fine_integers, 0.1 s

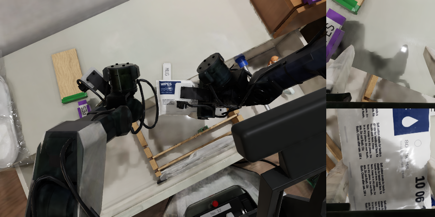R 371 -22 53, 33 32 -89, 88 -46 16, 86. L 471 186 54, 51 18 -84, 42 -91 6, 90. Camera 251 119 762, 17 -7 -98, -40 -92 0
37051,-2202,5274,-25003,-15836,-7127,8558,47093,18627,5374,-28777,-6636,-8683,9050

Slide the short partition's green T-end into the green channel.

35633,27,4387,-23692,-17103,-7465,4512,50262,20309,6269,-28863,-5144,-9718,9194
